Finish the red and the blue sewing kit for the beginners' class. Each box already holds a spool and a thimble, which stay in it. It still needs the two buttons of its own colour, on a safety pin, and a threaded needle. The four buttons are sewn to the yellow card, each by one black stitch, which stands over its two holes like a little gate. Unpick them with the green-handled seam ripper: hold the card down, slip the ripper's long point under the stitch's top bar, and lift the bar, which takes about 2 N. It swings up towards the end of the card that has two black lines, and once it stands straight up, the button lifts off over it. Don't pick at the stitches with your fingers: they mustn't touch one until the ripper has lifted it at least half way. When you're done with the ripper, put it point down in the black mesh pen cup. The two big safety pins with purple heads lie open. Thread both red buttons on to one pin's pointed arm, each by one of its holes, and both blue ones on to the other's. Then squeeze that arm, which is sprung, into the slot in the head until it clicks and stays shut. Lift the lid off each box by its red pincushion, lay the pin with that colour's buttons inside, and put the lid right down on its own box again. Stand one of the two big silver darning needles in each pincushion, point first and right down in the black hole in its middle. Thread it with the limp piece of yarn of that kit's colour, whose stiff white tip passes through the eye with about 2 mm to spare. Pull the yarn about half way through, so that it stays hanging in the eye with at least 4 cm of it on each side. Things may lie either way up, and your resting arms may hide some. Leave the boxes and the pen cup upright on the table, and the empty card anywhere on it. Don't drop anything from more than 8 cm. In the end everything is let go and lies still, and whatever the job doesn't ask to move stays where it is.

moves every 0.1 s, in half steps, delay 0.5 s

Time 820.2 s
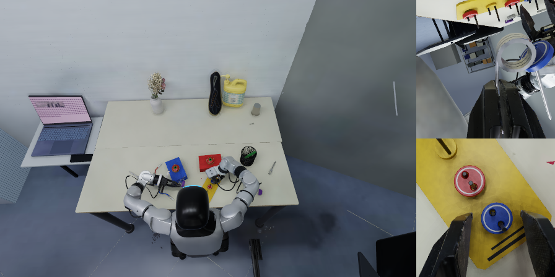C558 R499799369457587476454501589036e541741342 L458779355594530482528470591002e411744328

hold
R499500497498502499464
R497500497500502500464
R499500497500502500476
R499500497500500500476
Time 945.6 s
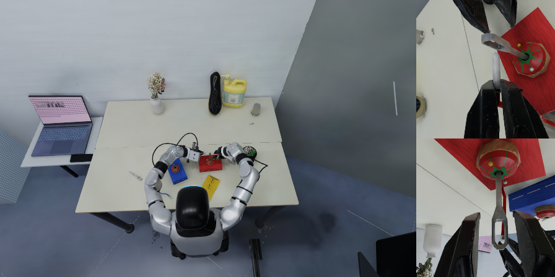C558 R502774395442578524463501407024e537718344 L488771398577557528479564426005e432740345

R494496493475530529500
R497494497476530527500
R497494497476530527500
R493496495476530527500
R497494497475532529500
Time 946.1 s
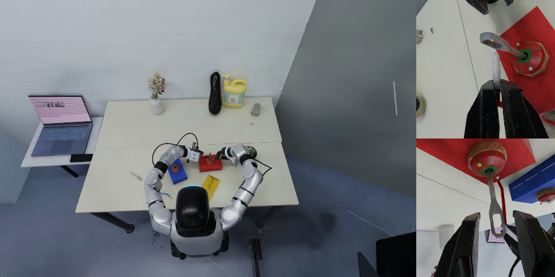C558 R505771392436573523451484414024e541717342 L488771398577558527478564426005e432740345

R495494496475530529500
R494496493475528529500
R494496493475530529500
R494494493475530529500
R492494493476530531500
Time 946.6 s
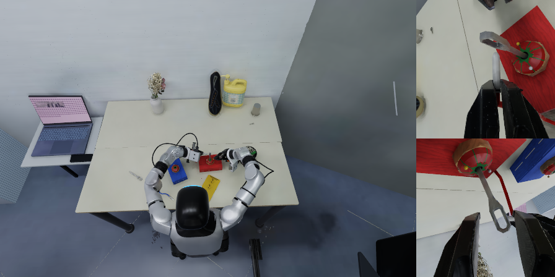C558 R505771391429565527438460432024e543719341 L488771398577558528478564426005e432740345

R492494494476528531500
R492492494476528531500
R492492494475528529500
R494492493475530529500
R490494492474528531500
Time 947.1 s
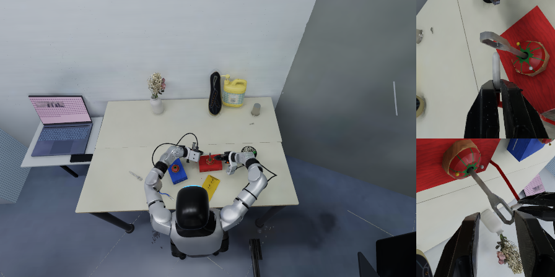C558 R505770391424556534435438456024e546720339 L488771398577558528478564426005e432740345

R490492494476528531500
R491492496476530531500
R493490497477530530500
R493490495476530531500
R493492495476530531500
